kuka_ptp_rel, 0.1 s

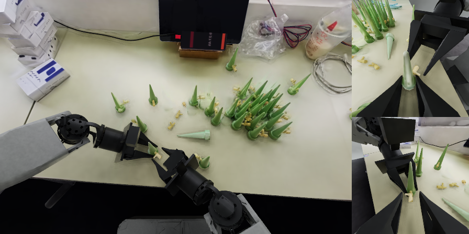R joints 25 -16 22 107 3 -7 22, 376 10 37, 63 70 -34, 74 -67 0, 38. L joints 21 46 -61 -92 18 -5 49, 397 34 15, -14 -85 -50, -99 17 -1, 28. Camera 263 -30 530, 43 -1 -91, -1 -100 0

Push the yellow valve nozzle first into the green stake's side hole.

R: PTP_REL {A1 0.05, A2 -0.03, A3 -0.07, A4 -0.33, A5 -0.30, A6 0.33, A7 0.09}
R: GRIP(0.0)
L: GRIP(0.0)
